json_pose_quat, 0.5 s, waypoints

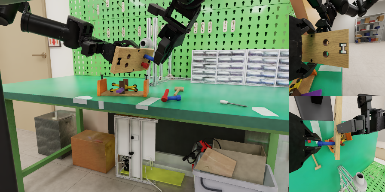R 476 -155 162, 27 53 -80, 96 -21 19, 22. L 435 -70 161, 9 -94 -33, 6 34 -94, 96. Camera -280 -426 172, 90 40 -19, 41 -91 0
{"right": {"position": [0.476, -0.155, 0.162], "rotation": [0.121, -0.722, -0.616, -0.292], "gripper": 0.022}, "left": {"position": [0.435, -0.070, 0.161], "rotation": [0.053, -0.002, 0.817, -0.574], "gripper": 0.096}}

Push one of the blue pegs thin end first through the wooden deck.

{"right": {"position": [0.474, -0.150, 0.163], "rotation": [0.120, -0.722, -0.616, -0.291], "gripper": 0.000}, "left": {"gripper": 0.054}}
